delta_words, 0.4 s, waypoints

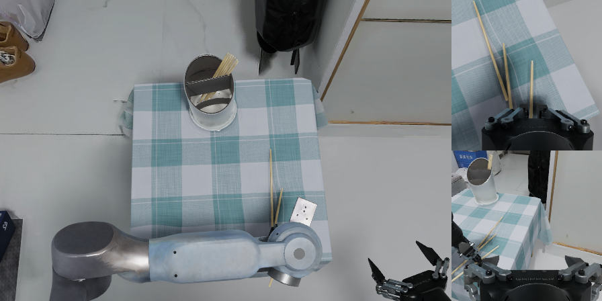R 331 957 142, -27 59 76, 94 1 33, 103. L 147 1118 196, 10 97 24, 93 0 -38, 14. Camera 1129, 0 94 35, 100 0 0

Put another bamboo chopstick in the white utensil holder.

L left 2 down 2 away 1 tipaway 0 close 14
